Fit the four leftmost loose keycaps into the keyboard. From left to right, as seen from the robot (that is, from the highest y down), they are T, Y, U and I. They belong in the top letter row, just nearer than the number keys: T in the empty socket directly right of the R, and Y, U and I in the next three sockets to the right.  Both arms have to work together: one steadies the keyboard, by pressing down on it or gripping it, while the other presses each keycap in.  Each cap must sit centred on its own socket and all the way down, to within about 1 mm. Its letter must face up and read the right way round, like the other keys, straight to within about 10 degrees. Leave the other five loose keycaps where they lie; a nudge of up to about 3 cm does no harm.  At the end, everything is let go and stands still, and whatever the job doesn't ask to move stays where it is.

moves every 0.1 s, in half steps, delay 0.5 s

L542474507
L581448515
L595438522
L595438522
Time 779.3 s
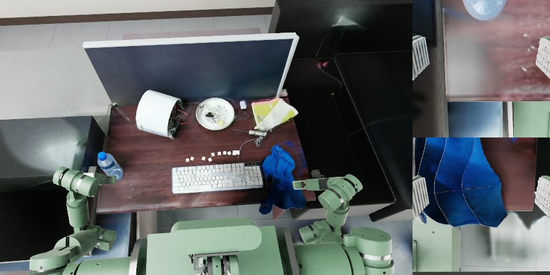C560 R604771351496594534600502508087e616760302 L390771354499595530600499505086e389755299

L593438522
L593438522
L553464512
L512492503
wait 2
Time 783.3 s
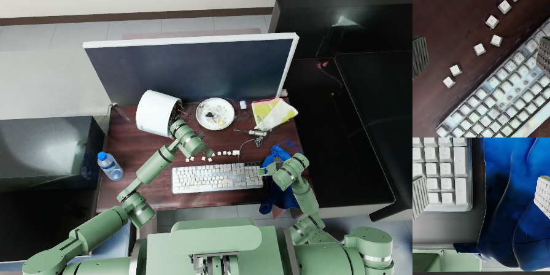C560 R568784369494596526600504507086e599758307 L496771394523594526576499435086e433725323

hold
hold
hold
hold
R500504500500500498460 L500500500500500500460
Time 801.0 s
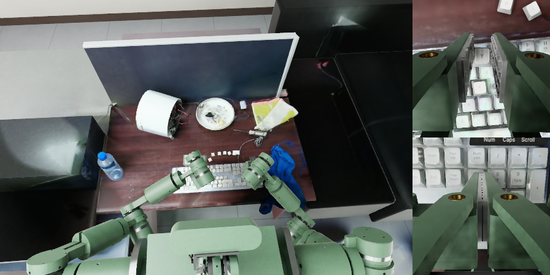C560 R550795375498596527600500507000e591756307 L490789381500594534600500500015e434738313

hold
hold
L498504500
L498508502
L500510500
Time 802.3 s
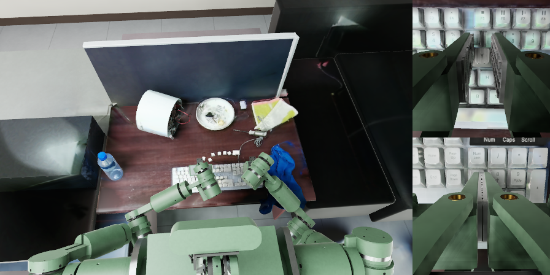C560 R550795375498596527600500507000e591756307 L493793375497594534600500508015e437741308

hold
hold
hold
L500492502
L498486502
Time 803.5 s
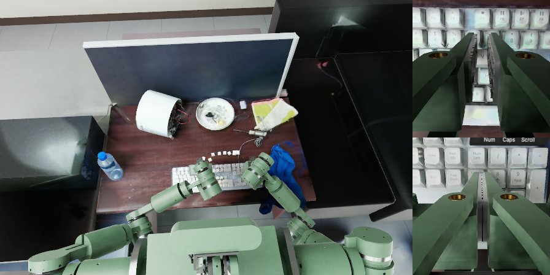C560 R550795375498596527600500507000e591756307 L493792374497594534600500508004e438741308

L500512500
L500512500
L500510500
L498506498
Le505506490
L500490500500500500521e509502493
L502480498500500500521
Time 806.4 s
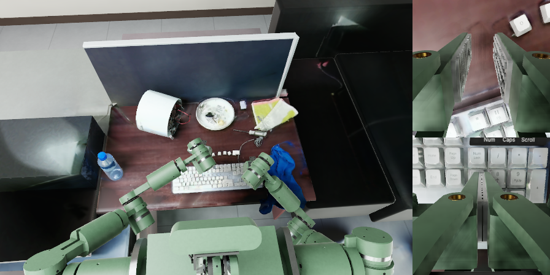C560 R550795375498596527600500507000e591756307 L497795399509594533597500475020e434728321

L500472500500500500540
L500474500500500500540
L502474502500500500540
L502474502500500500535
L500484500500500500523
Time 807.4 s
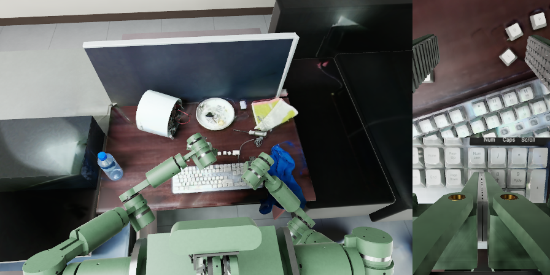C560 R550795375498596527600500507000e591756307 L497787399509594533597500475077e435725322

L478510498500498500460
L474514498500498500460
L476514498500500500471
L476512498500500500491
L476510498
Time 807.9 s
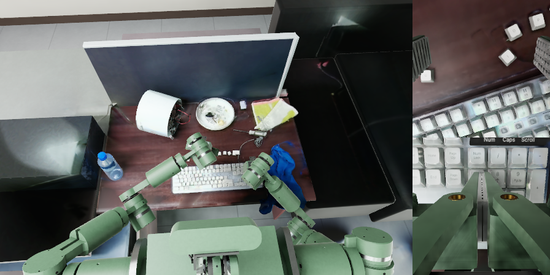C560 R550795375498596527600500507000e591756307 L497787399509594533597500475079e434725322

L478510498
L480510498
L480510498
L482510499
L484508497
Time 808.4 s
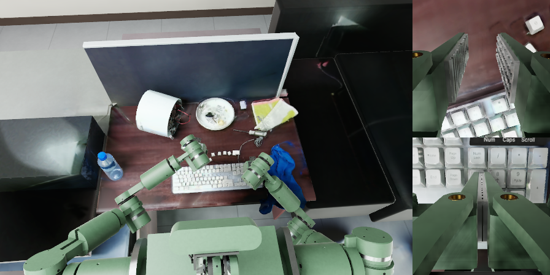C560 R550795375498596527600500507000e591756307 L490790398509594533597500475025e429730321

L488506497
L490506499
L488506499500498500500
L488506499
L492506499
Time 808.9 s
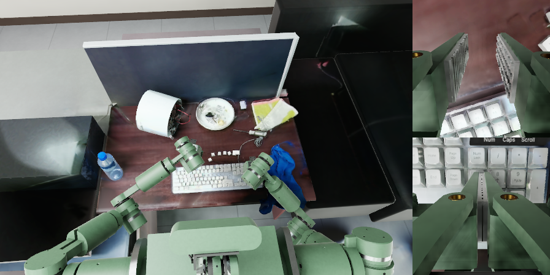C560 R550795375498596527600500507000e591756307 L485792398509594534597500475025e425733321

L492504499
L492504499
L492504499e505508492
L494504500e507508493
L496504498
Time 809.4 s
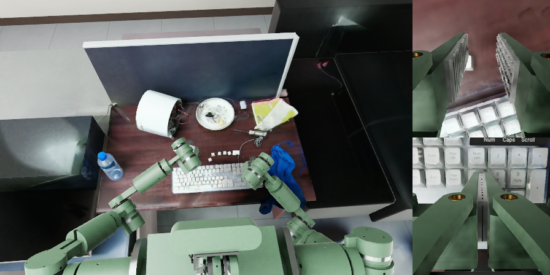C560 R550795375498596527600500507000e591756307 L482793398509594534597500476025e423735320

L494502500
L496502500
L496502498
L496504500
L496504500
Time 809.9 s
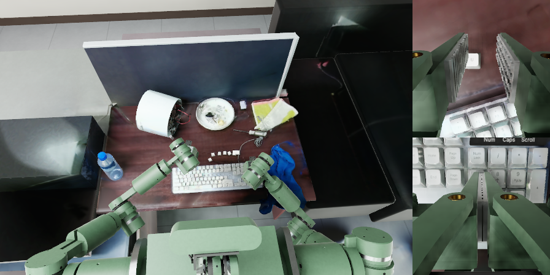C560 R550795375498596527600500507000e591756307 L480794398509594534597500476025e422737319

L494502500
L496502500
L496502500
L496502500
L496504498
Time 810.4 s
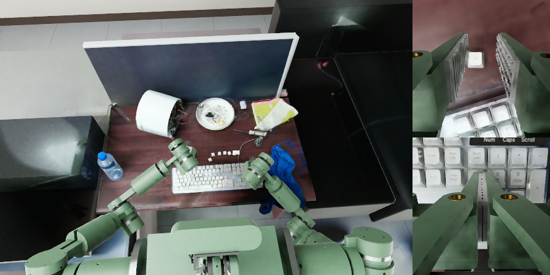C560 R550795375498596527600500507000e591756307 L479795397509594534597500476025e421738318

L496504498
hold
hold
hold
hold
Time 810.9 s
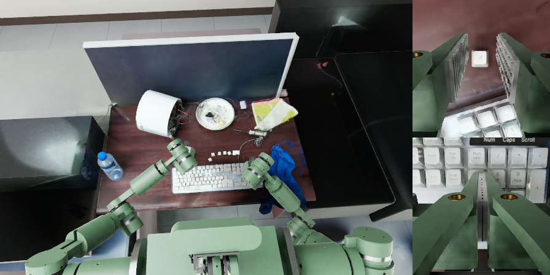C560 R550795375498596527600500507000e591756307 L478795397509594534597500476025e421738318

hold
L498508500
L498516502
L500518500
L500516500
L498512500
L498508498
L500504500500498500485
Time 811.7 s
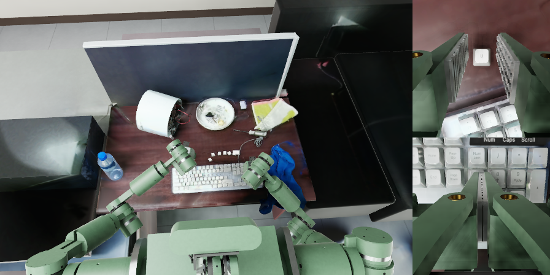C560 R550795375498596527600500507000e591756307 L477797397509594534597500476025e420739318

L500500500500498500485
L502500500500500500491
L502500500500500500495
L500498500500500500495
L500500500500500500495
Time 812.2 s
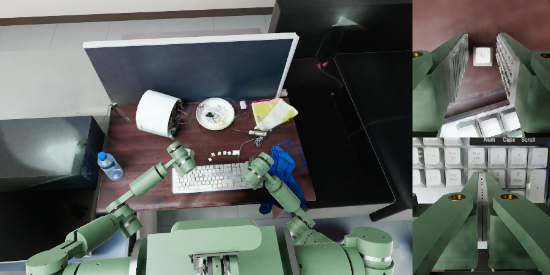C560 R550795375498596527600500507000e591756307 L477800397508594534597500476022e420740317

L500490500500500500505
L500480500
L515464487500492500500
L529450470500486500500
L535446465500486500500
L533446465500484500500
L519470484500492498500
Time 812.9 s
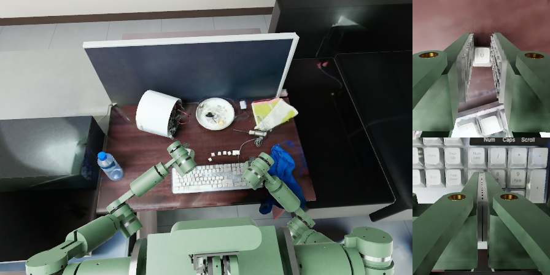C560 R550795375498596527600500507000e591756307 L477799397508594533597500477015e421740317

L506494498
hold
hold
hold
L507502493500498500500e504500498
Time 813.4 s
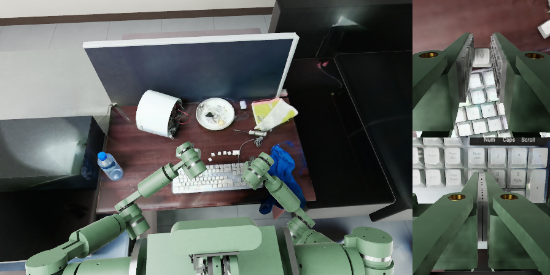C560 R550795375498596527600500507000e591756307 L484786390504594534599500489015e428737317

L524510476500492500500e514498495
L542518455498484500500e523498492
L551522444498482500500e529496490
L549520446500482500500e529496488
L538516453502484500500e525496490
L525508470502490500500e517496493
L509504489e508498499
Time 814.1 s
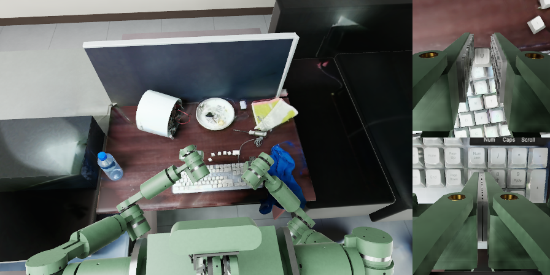C560 R550795375498596527600500507000e591756307 L488787386503594534600499494015e430736316

hold
hold
hold
hold
L500504500
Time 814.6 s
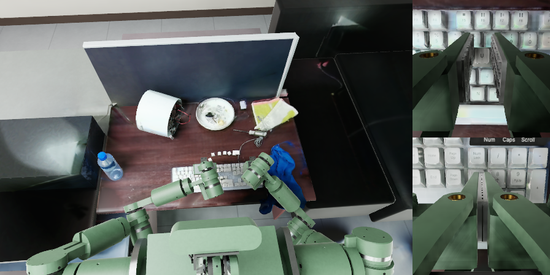C560 R550795375498596527600500507000e591756307 L497791375498594534600499507015e436736314

L500508500
L500510500
L498510500e516514477
L498506498e518516473
L502508494
L502504500500500500514
L500500500500500500505
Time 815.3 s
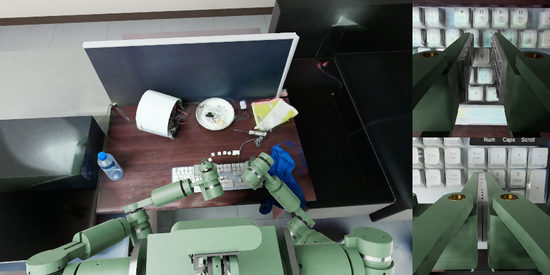C560 R550795375498596527600500507000e591756307 L498792375498594534600499508015e436736313

hold
hold
hold
hold
hold
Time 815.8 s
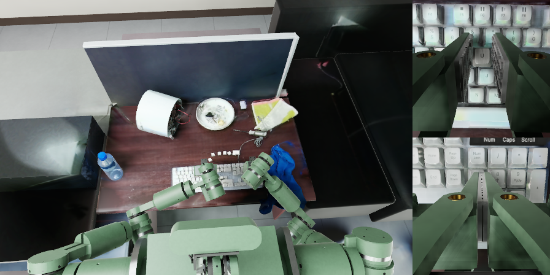C560 R550795375498596527600500507000e591756307 L497794375498594534600499508019e438738310

hold
L500494502
L500486502
L500490502500502500480
L500496500500502500480e509502491
L500498500500500500492e511502491
hold
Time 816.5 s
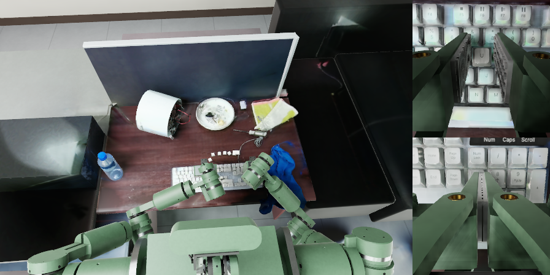C560 R550795375498596527600500507000e591756307 L497794374498594534600499508020e438738310

hold
hold
L500506500
L500514500
L498514500
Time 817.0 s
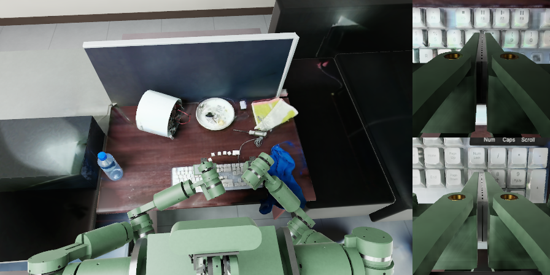C560 R550795375498596527600500507000e591756307 L497792375498594534600499507000e439738309

L498510500
L500504500e509504491
Le511502491
L502492498500500500525
L500480498500500502525
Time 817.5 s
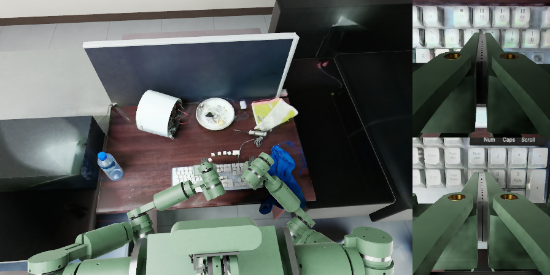C560 R550795375498596527600500507000e591756307 L497794375498594534600499507000e439739309

L509450517500516500521
L517424536500534500500
L516414543500536500500
L516416543502536500500
L508452525502520500500
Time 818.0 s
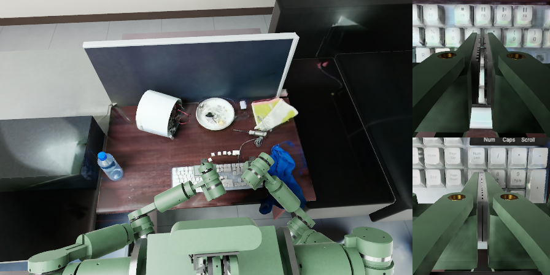C560 R550795375498596527600500507000e591756307 L497793375498594534600500508011e440738309

L502488506
hold
hold
L500502500500502500500e498500500
L504510504498510502500e496500502
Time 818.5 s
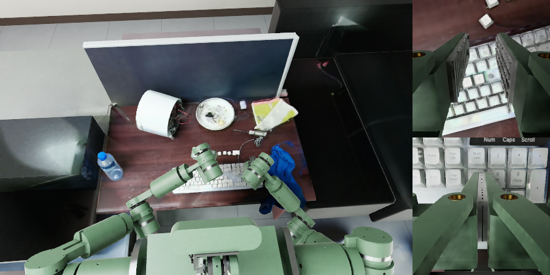C560 R550795375498596527600500507000e591756307 L501775383507594533598500480023e440729317

L505518508498520504500e496496506
L507524511498526504500e491496507
L509532515496532504500e489494509
L511536517496538502500e489492511
L509538517496540502500e487492513
L508538519496540502500e487488513
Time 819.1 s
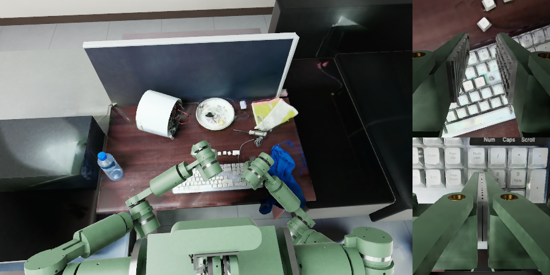C560 R550795375498596527600500507000e591756307 L502776384508594532596501473023e440727318

L506536521498540500500e487488513
L506534523500538498500e485492513
L504530520500534496500e485490511
L502524520502532496500e485492511
L500520520502528496500e487492509
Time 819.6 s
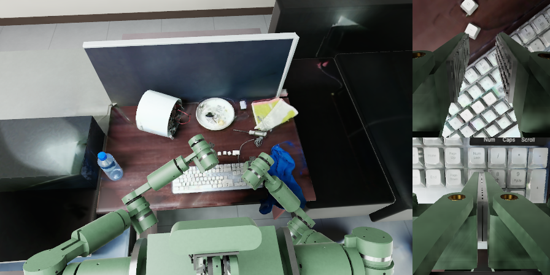C560 R550795375498596527600500507000e591756307 L505785388516596524581501442023e437726320

L499516516502522496500e491494507
L499512514502514496500e492498505
L499506508502508498500e494498503
Le498500502
hold
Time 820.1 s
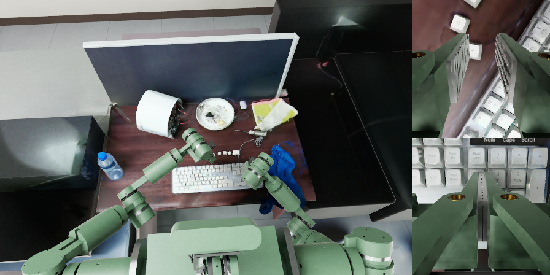C560 R550795375498596527600500507000e591756307 L507793393526595518556500417023e433723324

hold
hold
hold
L502510500
L502520498500502500500
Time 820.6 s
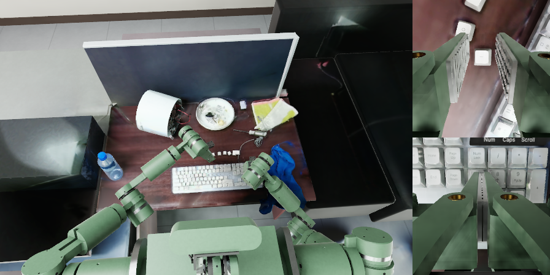C560 R550795375498596527600500507000e591756307 L506795396530594516548500412023e432722325

L500520498
L500516498
L500510498
L500508500e489496507
L500504500500500500486e489494509
L496500502500500500486
L500500500500500500491
L500500500500500500495
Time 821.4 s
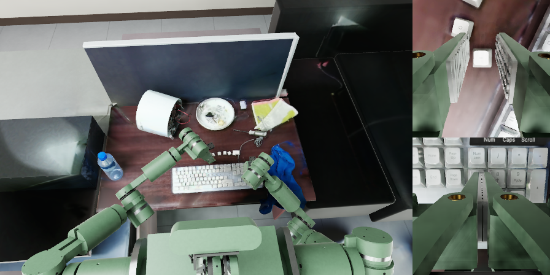C560 R550795375498596527600500507000e591756307 L507799396530594516547500412023e432722324

L500500500500500500495
L500500500500500500495
L500490500500500500504
L500480500
L497464484500508500500
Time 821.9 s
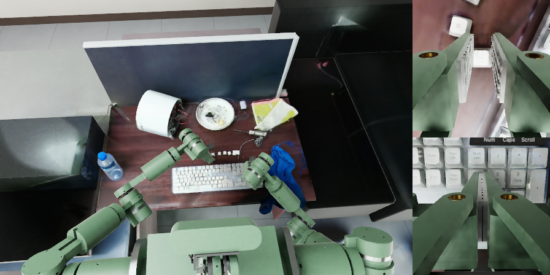C560 R550795375498596527600500507000e591756307 L507800395530594516547500412015e431722325

L497450466500518500500
L495450459500522498500
L495450459500522498500
L498474480500512500500
L500496498
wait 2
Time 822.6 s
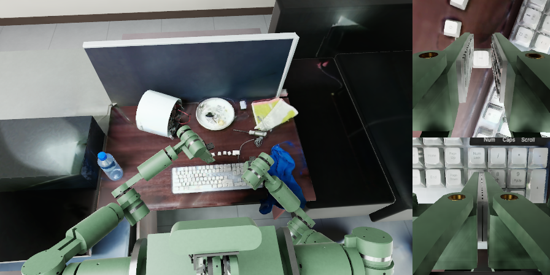C560 R550795375498596527600500507000e591756307 L506791390532594513539500408015e428723326

L498512474500514500500e488516495
L492532421500542500500e467544485
L489538409500546500500e463548483
L494522455500520500500e483524491
L497506492
hold
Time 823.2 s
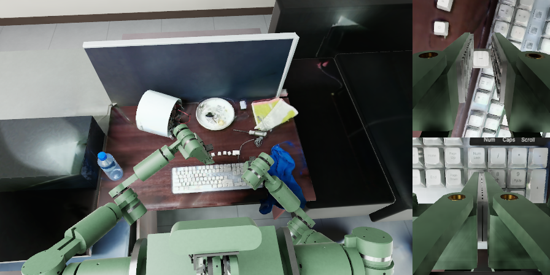C560 R550795375498596527600500507000e591756307 L506786385533594510530500404015e425724326

hold
hold
L502504500
L504508500
L502508498
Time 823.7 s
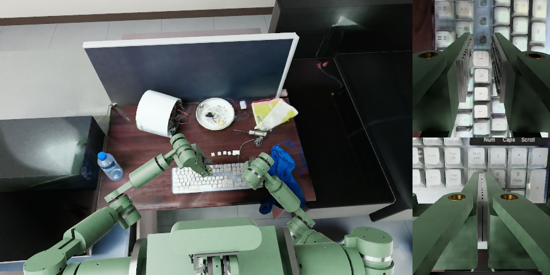C560 R550795375498596527600500507000e591756307 L504791373534594503508500400015e420731324

L500508498
L500508500e515510489
L500506500e517510487
L502504498498500500514
L500502500498500500505
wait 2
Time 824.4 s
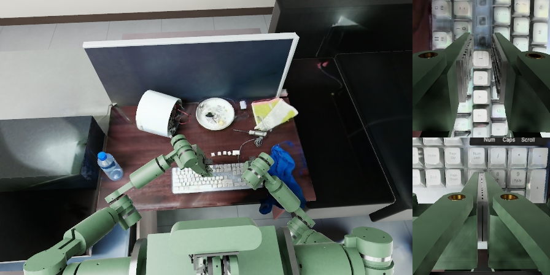C560 R550795375498596527600500507000e591756307 L505793373534594503508500400015e420732323

hold
hold
hold
hold
L500492500
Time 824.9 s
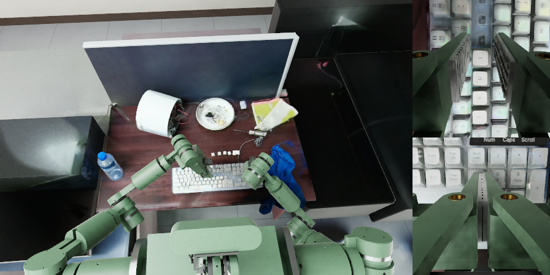C560 R550795375498596527600500507000e591756307 L505794373534594502508499400021e422733322

L498484502
L498490502500500500480
L500498500500500500480
L500500500500500500491
hold
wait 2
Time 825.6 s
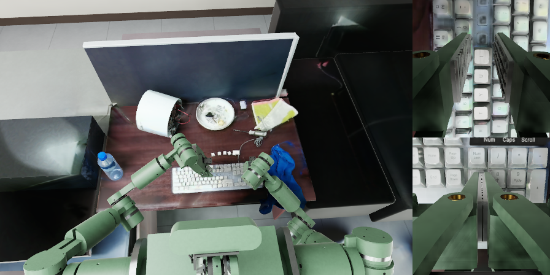C560 R550795375498596527600500507000e591756307 L504792373534594502507499400015e422732322

L500506500
L500512500
L500514498
L500510498
L500506500
L500502500e506506495
L498486500500500500540e506502497
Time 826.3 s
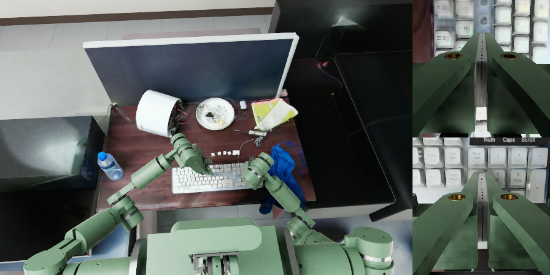C560 R550795375498596527600500507000e591756307 L504793373534594502507499400000e422732322

L500472498500500500540
L488458497500500500540
L476448494500500500540
L474446494502498500540
L474446494502500500534
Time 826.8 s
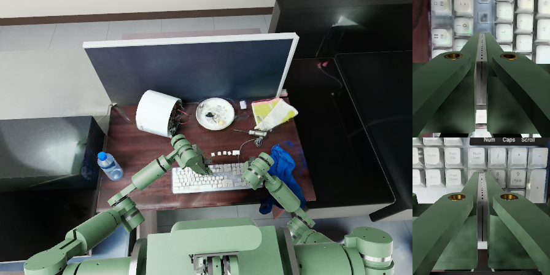C560 R550795375498596527600500507000e591756307 L504794373534594502507499400003e422733322

L472448494500500500518
L472446494500500500506
L486470499
L498492502
hold
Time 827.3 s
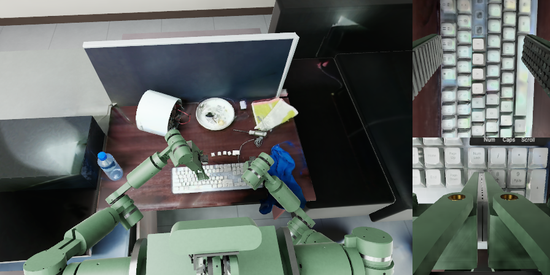C560 R550795375498596527600500507000e591756307 L499781371534594502507500400073e421731323

hold
R500488500500500500540
R500474500500500500540
R511454493500500500540
R523440484500500500540
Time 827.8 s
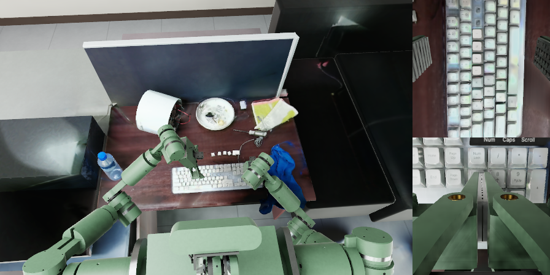C560 R550795375498596527600500507000e590756308 L495773370534594502507500400083e419730325

R526438482502500500540
R526440482502500500535
R526440480500500502519
R526438482500500502507
R513464491
R500492500
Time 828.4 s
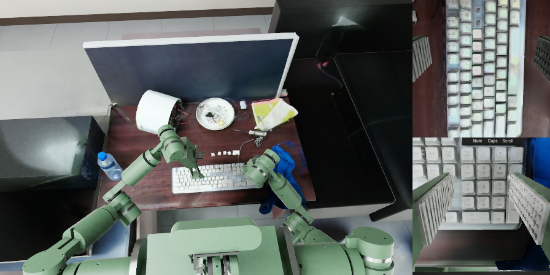C560 R554784372499597526600499507058e589753311 L495773370534594502507500400083e419730325

hold
hold
hold
hold
hold
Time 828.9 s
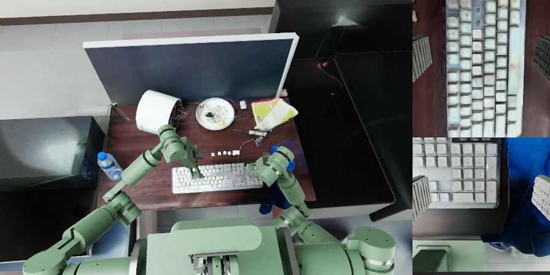C560 R560771368498596526600500507084e587750316 L495773370534594502507500400083e419730325

hold
hold
hold
hold
hold
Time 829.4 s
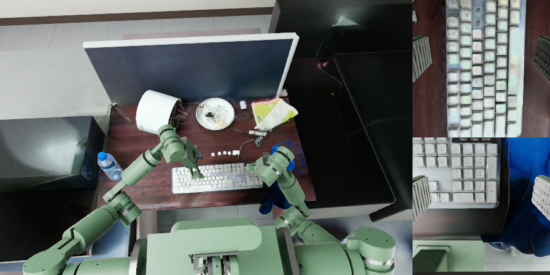C560 R560771368498596526600500507084e587750316 L495773370534594502507500400083e419730325

hold
hold
hold
hold
hold
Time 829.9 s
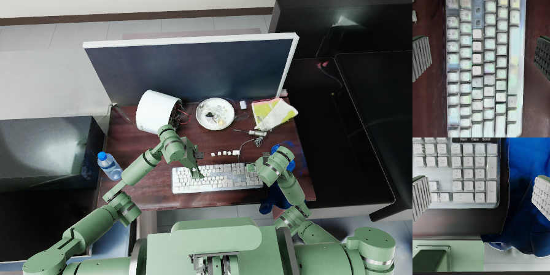C560 R560771368498596526600500507084e587750316 L495773370534594502507500400083e419729325

done
